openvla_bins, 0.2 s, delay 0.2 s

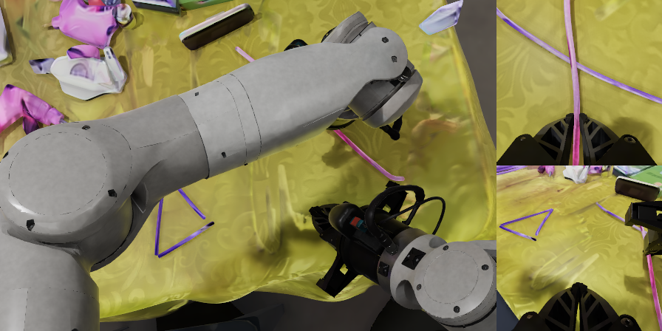R 89 65 781, -51 -26 82, 59 -80 11, 0. L 100 -75 872, -6 5 100, 71 -70 8, 5. Camera 847, -12 -24 -96

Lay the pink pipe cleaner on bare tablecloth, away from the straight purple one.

128 128 128 128 128 128 0 131 130 120 129 134 149 0
